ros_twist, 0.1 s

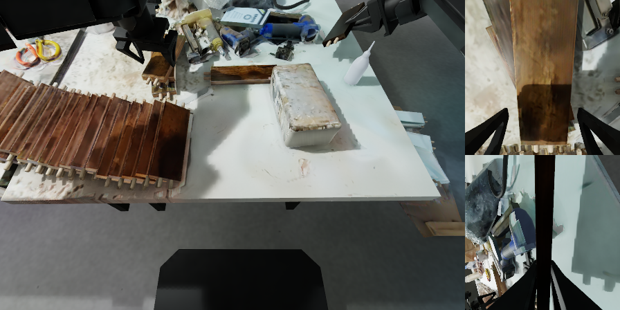R 802 -291 75, 52 53 -67, -36 -58 -73, 14. L 676 214 56, 18 -3 -98, -17 -99 0, 78. Base. Camera 219 27 382, 50 0 -87, 0 -100 0

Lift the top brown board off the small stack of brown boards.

right_twist: {linear: {x: 0.003, y: -0.001, z: -0.024}, angular: {x: 0.00, y: 0.00, z: 0.00}}
right_gripper: {position: 0.000}
left_twist: {linear: {x: -0.007, y: -0.013, z: -0.023}, angular: {x: 0.00, y: 0.03, z: -0.02}}
left_gripper: {position: 0.078}
cmd_vel: {linear: {x: 0.000, y: 0.000}, angular: {z: 0.00}}
